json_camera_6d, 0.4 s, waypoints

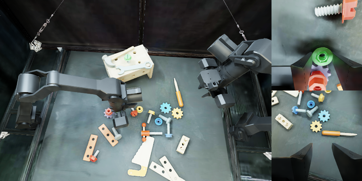R 256 4 662, -33 47 82, -20 -88 42, 33. L -81 100 812, -1 42 91, 24 88 -41, 32. Camera 793, 0 -43 -90
{"right": {"position": [0.256, 0.004, 0.662], "rotation": [-0.922, 0.022, -0.386, -0.199, -0.884, 0.424], "gripper": 0.033}, "left": {"position": [-0.081, 0.100, 0.812], "rotation": [0.970, -0.218, 0.110, 0.244, 0.879, -0.410], "gripper": 0.032}}

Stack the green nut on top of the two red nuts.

{"right": {"position": [0.257, 0.003, 0.661], "rotation": [-0.921, 0.019, -0.388, -0.198, -0.883, 0.425], "gripper": 0.034}, "left": {"position": [-0.076, 0.093, 0.799], "rotation": [0.969, -0.223, 0.102, 0.245, 0.882, -0.403], "gripper": 0.028}}
